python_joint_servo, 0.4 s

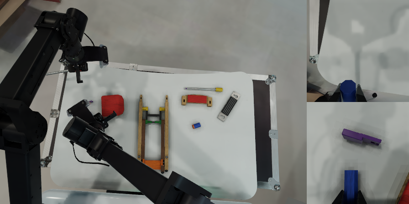R joints 63 151 116 -22 16 20, 313 229 16, 45 35 -82, 61 -79 0, 14. L joints -6 147 133 -76 -9 70, 491 280 70, -4 14 -99, -97 -24 1, 14. Camera 226 3 759, 22 1 -98, 7 -100 0
right.servo_j([1.103, 2.637, 2.031, -0.376, 0.288, 0.358])
right.gripper.move(0.014)
left.servo_j([-0.101, 2.562, 2.318, -1.327, -0.153, 1.227])
left.gripper.move(0.014)

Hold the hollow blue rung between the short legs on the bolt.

right.servo_j([1.085, 2.492, 1.882, -0.363, 0.237, 0.264])
right.gripper.move(0.000)
left.servo_j([-0.120, 2.382, 1.956, -1.226, -0.078, 0.531])
left.gripper.move(0.000)
